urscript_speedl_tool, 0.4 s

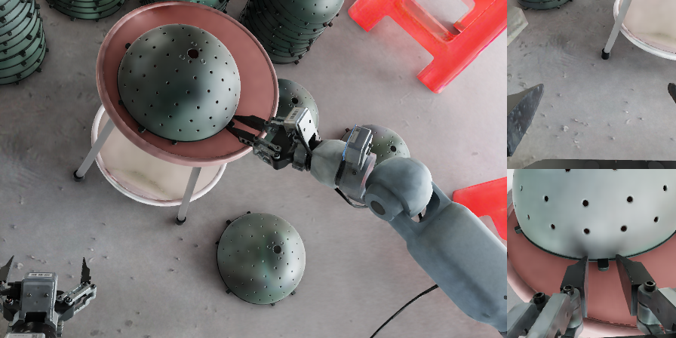R 214 703 363, -75 47 47, 53 0 85, 25. L -58 813 133, -2 59 81, 100 -2 3, 101. Camera 1028, 31 88 36, 94 -33 0

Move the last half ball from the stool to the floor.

speedl(in_tool([-0.002, -0.001, 0.001, 0.00, 0.00, 0.01]), a=5) # right
rq_move(255) # right
speedl(in_tool([0.000, 0.000, 0.000, 0.00, 0.00, 0.00]), a=5) # left
rq_move(0) # left
